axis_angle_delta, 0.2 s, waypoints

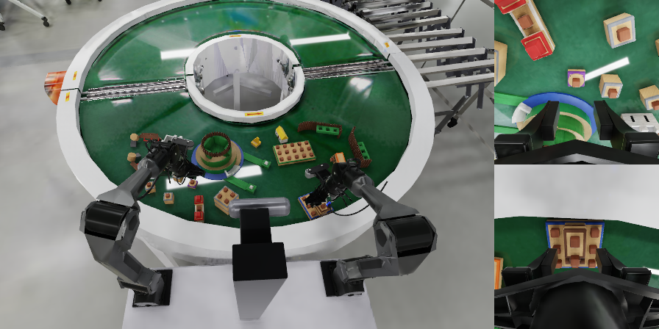R 241 -263 69, 10 5 -99, -36 93 1, 53. L 347 205 101, 26 -9 -96, 31 95 0, 41. Camera -181 28 920, 57 -4 -82, -5 -100 1

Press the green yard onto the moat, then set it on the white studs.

right position: -0.1 -0.2 0.7; rotation: -0.89 -0.10 -0.44 0.4; gripper: 5.4
left position: 0.0 0.0 0.0; gripper: 4.1
